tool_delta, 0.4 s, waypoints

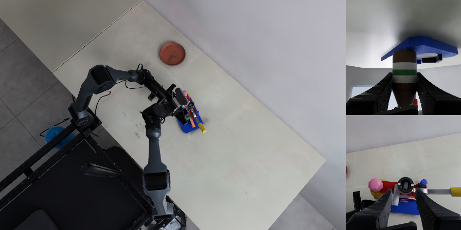R 56 1110 354, 62 70 36, 50 1 -87, 42. L 3 1275 407, 68 53 -51, 59 0 80, 40. Camera 1337, 0 96 27, 100 0 0

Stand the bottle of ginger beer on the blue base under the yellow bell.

R500500500500500500499 L495516507500500500460
